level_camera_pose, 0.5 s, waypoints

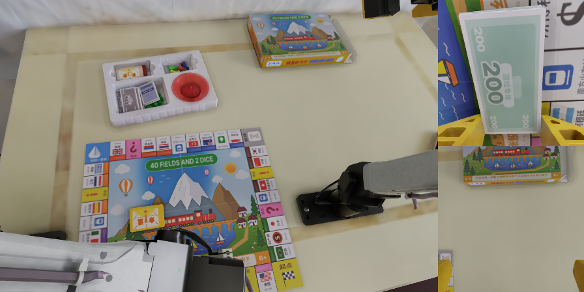R 344 257 417, -6 89 46, 99 -2 15, 94. L -35 543 -7, -2 100 1, 10 1 -100, 40. Camera 558, 9 89 45, 100 -10 0
R586564354494589546599498515094 L491636248498600501510501400040

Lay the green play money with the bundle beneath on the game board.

L492635248499600500510501400053
